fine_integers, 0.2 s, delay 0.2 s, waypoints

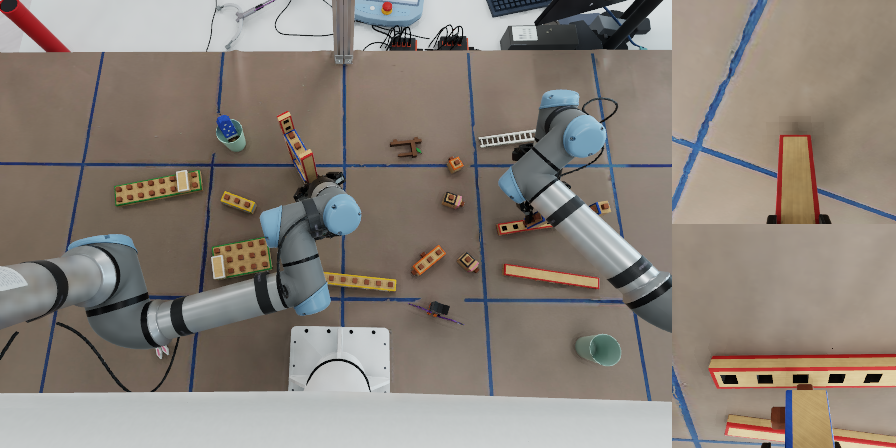R 413 -521 85, -69 -11 -71, 15 -99 0, 43. L 502 73 119, 53 27 -81, -47 88 -1, 32. Camera 143 -10 1103, 24 2 -97, 1 -100 -2
41280,-52137,8474,28437,2159,-11655,4330,50157,7315,11889,-6173,24430,1854,3158

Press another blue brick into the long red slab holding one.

41121,-52066,8218,28413,2240,-11741,361,50229,7284,11815,-6053,24528,1933,0
